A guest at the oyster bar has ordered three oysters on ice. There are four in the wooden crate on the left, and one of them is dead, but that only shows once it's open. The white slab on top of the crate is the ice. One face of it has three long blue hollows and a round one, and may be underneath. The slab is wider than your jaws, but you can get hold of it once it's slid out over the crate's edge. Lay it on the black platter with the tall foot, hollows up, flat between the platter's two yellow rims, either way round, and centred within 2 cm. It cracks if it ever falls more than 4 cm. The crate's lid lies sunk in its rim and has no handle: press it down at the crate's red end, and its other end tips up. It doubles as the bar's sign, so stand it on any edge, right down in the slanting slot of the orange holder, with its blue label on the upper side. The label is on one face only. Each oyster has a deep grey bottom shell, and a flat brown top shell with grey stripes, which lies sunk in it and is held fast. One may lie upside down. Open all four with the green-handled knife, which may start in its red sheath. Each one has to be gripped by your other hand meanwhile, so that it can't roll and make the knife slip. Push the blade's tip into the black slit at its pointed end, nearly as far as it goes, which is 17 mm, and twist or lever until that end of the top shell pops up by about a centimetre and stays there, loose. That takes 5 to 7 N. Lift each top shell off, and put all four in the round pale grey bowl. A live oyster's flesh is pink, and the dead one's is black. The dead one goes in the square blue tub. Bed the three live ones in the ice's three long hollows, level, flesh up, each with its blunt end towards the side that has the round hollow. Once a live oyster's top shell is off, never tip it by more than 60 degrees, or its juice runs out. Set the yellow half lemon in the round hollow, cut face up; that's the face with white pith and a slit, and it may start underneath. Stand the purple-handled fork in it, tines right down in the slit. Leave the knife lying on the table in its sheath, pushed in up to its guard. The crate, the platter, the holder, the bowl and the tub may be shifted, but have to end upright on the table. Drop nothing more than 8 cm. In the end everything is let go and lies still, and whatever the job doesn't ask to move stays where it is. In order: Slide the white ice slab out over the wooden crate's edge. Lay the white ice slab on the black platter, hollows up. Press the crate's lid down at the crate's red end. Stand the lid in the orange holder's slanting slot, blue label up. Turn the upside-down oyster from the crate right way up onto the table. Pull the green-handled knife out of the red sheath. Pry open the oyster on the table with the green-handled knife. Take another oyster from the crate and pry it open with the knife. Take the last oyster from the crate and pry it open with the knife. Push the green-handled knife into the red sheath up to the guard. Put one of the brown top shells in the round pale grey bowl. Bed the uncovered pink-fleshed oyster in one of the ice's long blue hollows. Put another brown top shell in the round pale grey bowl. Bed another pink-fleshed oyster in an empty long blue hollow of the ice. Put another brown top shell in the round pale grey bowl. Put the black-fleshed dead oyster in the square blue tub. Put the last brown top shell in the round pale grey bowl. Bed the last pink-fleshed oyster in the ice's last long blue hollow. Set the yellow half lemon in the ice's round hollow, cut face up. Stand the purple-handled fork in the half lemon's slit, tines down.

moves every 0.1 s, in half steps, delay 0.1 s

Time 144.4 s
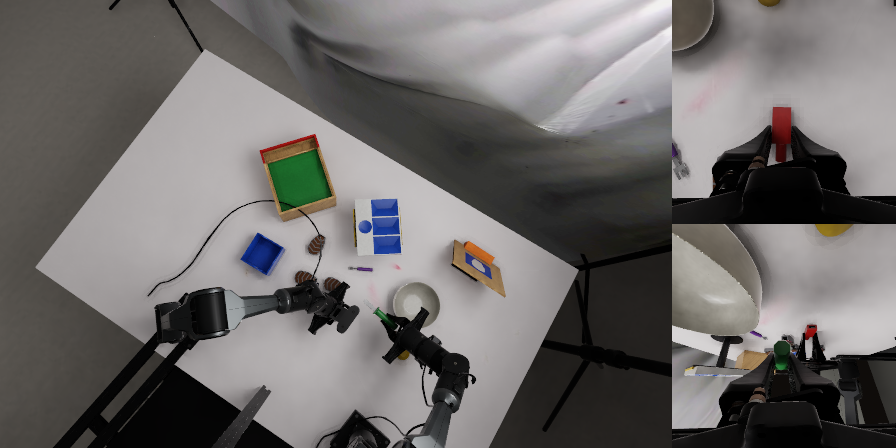C580 R539779238446571546437503422016 L505798239533592477441501420024

R496548467491480489490 L506428548507490500490
R499530482496486493490 L506432560507488500490
R498514492500492496490 L504444556507488500490
R499506498500494496490 L502454546506490499490
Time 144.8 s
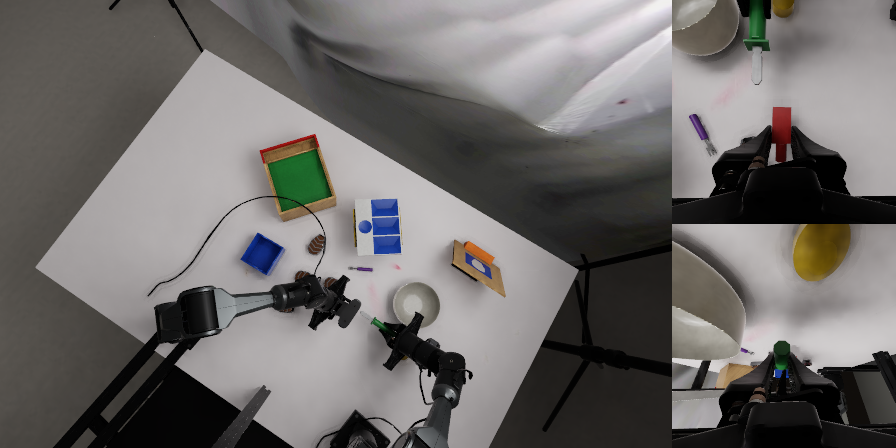C580 R538786232446575537444501417016 L505790244532593481444502417024

R494504501 L503466528504494500490
R491502505 L503472517
R484502512 L505476511
R477500516 L505478511
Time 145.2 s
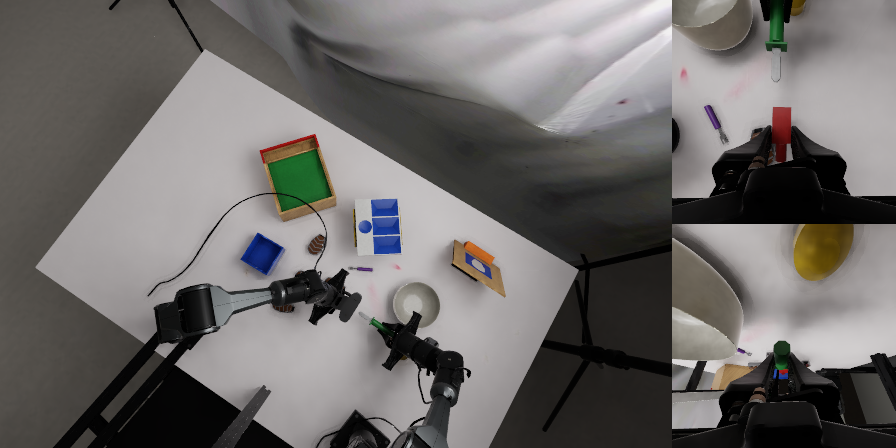C580 R537787232445576536446501416016 L505788247531594483446502416024

R475500517 L506478510
R476498519 L506478510
R484496517 L503482510
R493496511 L501488506
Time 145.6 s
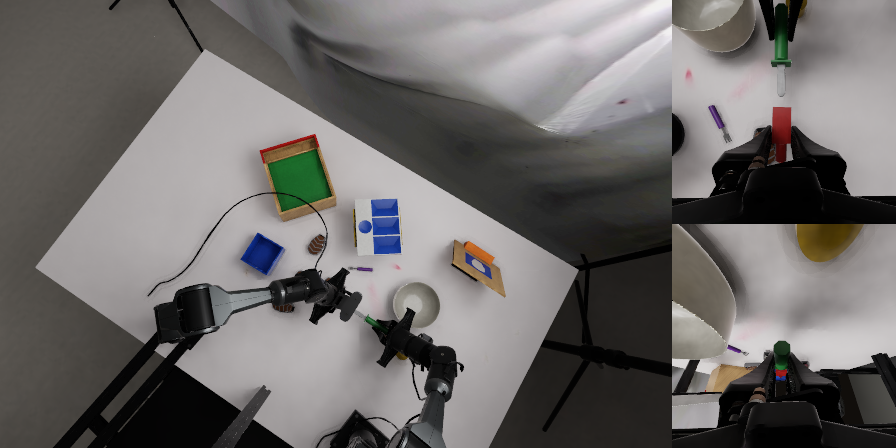C580 R533787234445576534447501415016 L505787248531593483446503416024

R497496507 L501494502
R499496505
R499496505
R500494507
